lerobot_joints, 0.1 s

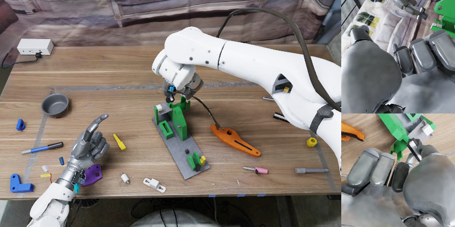R joints 32 -12 -95 -73 113 -70 -60, 604 14 172, -5 38 -93, -51 78 35, 9, tips -37 -152 232, -37 -172 232, -14 -141 137, 7 -140 130, 21 -146 122. L joints 79 16 -9 -100 -56 8 -29, 473 223 199, 25 -75 61, 79 -21 -57, 60, tips -67 136 221, -67 208 221, -25 149 131, -6 151 126, 10 156 118. Camera 37 28 877, 57 -1 -82, -3 -100 0
{"right_j1.pos": 31.7, "right_j2.pos": -12.4, "right_j3.pos": -94.6, "right_j4.pos": -72.6, "right_j5.pos": 112.5, "right_j6.pos": -70.3, "right_j7.pos": -60.2, "right_grip.pos": 9, "right_thumb_x.pos": -36.8, "right_thumb_y.pos": -152.4, "right_thumb_z.pos": 232.0, "right_index_x.pos": -37.1, "right_index_y.pos": -171.9, "right_index_z.pos": 232.5, "right_middle_x.pos": -13.6, "right_middle_y.pos": -141.1, "right_middle_z.pos": 136.7, "right_ring_x.pos": 7.0, "right_ring_y.pos": -139.8, "right_ring_z.pos": 130.2, "right_little_x.pos": 20.8, "right_little_y.pos": -146.3, "right_little_z.pos": 122.1, "left_j1.pos": 79.1, "left_j2.pos": 16.2, "left_j3.pos": -8.8, "left_j4.pos": -99.7, "left_j5.pos": -56.1, "left_j6.pos": 7.8, "left_j7.pos": -29.4, "left_grip.pos": 63, "left_thumb_x.pos": -66.9, "left_thumb_y.pos": 136.2, "left_thumb_z.pos": 221.3, "left_index_x.pos": -67.1, "left_index_y.pos": 207.7, "left_index_z.pos": 221.2, "left_middle_x.pos": -24.9, "left_middle_y.pos": 149.4, "left_middle_z.pos": 130.6, "left_ring_x.pos": -5.8, "left_ring_y.pos": 150.9, "left_ring_z.pos": 125.7, "left_little_x.pos": 10.2, "left_little_y.pos": 155.9, "left_little_z.pos": 118.1}

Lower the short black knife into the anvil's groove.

{"right_j1.pos": 35.8, "right_j2.pos": -4.7, "right_j3.pos": -104.2, "right_j4.pos": -67.4, "right_j5.pos": 109.3, "right_j6.pos": -70.7, "right_j7.pos": -55.1, "right_grip.pos": 0, "right_thumb_x.pos": -36.9, "right_thumb_y.pos": -152.1, "right_thumb_z.pos": 232.1, "right_index_x.pos": -37.1, "right_index_y.pos": -171.9, "right_index_z.pos": 232.5, "right_middle_x.pos": -13.6, "right_middle_y.pos": -141.1, "right_middle_z.pos": 136.7, "right_ring_x.pos": 7.0, "right_ring_y.pos": -139.8, "right_ring_z.pos": 130.1, "right_little_x.pos": 20.8, "right_little_y.pos": -146.2, "right_little_z.pos": 122.1, "left_j1.pos": 79.1, "left_j2.pos": 16.2, "left_j3.pos": -8.8, "left_j4.pos": -99.7, "left_j5.pos": -56.1, "left_j6.pos": 7.8, "left_j7.pos": -29.4, "left_grip.pos": 66, "left_thumb_x.pos": -66.9, "left_thumb_y.pos": 136.3, "left_thumb_z.pos": 221.3, "left_index_x.pos": -67.1, "left_index_y.pos": 207.6, "left_index_z.pos": 221.2, "left_middle_x.pos": -24.9, "left_middle_y.pos": 149.4, "left_middle_z.pos": 130.6, "left_ring_x.pos": -5.8, "left_ring_y.pos": 150.9, "left_ring_z.pos": 125.7, "left_little_x.pos": 10.2, "left_little_y.pos": 155.9, "left_little_z.pos": 118.1}
